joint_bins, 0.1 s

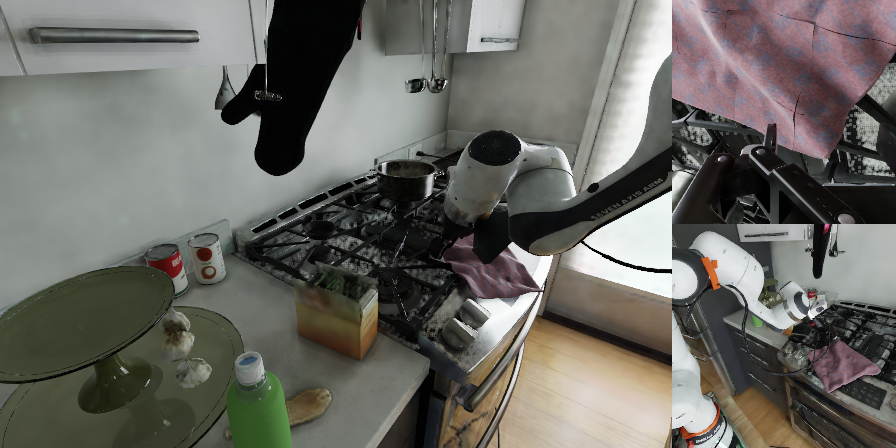R joints -18 5 11 -129 -54 151 42, 612 -121 94, 38 -43 -82, 18 90 -40, 74. Camera 277 553 504, 66 -61 -44, -69 -72 -3

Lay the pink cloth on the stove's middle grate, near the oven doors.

128 130 128 129 127 129 129 217
